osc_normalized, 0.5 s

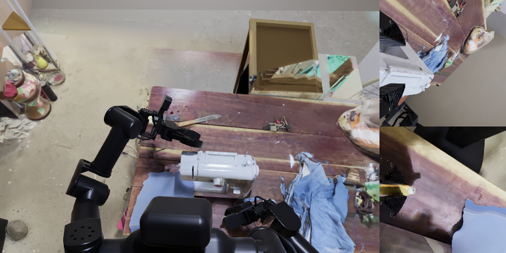R 176 -201 80, 5 38 -92, 92 35 20, 15. L 440 -71 293, -19 -92 -33, -74 -9 67, 60. Camera -17 -25 1315, 45 -1 -89, -1 -100 0

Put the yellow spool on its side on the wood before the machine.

[0.001, 0.152, -0.105, -0.159, -0.078, 0.086, 0.99, -0.046, -0.120, -0.004, -0.001, 0.146, -0.129, -0.13]
